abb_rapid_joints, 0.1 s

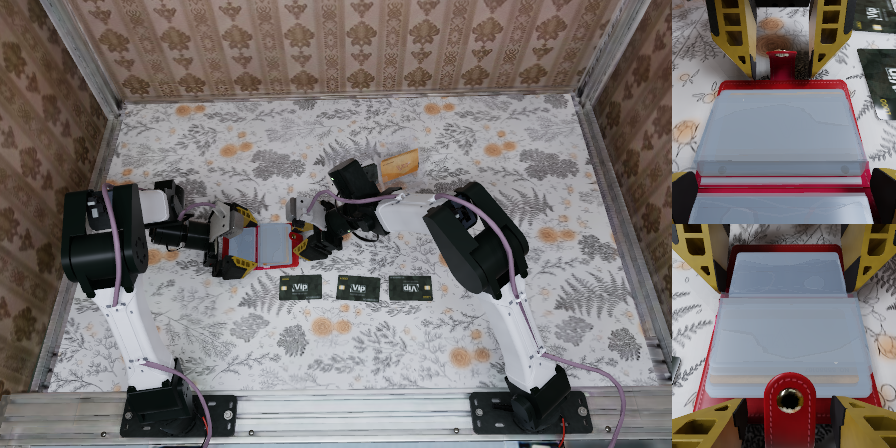R joints 38 130 82 -2 -43 -39, 343 103 21, -6 82 -56, 100 7 0, 45. L joints 8 119 63 -40 62 97, 334 205 20, 6 -88 -47, -100 -8 1, 93. Camera -162 -1 947, 50 3 -86, 0 -100 -3
T_ROB_R: MoveAbsJ [37.8,130.1,82.1,-2.0,-43.4,-39.3], vmax, fine, tool0;
T_ROB_R: g_MoveTo 44.5;
T_ROB_L: MoveAbsJ [7.9,119.0,62.7,-40.1,61.7,97.2], vmax, fine, tool0;
T_ROB_L: g_MoveTo 93.4;

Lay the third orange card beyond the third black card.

T_ROB_R: g_MoveTo 36.0;
T_ROB_L: MoveAbsJ [7.5,118.8,62.2,-38.7,61.9,96.1], vmax, fine, tool0;
T_ROB_L: g_MoveTo 93.8;
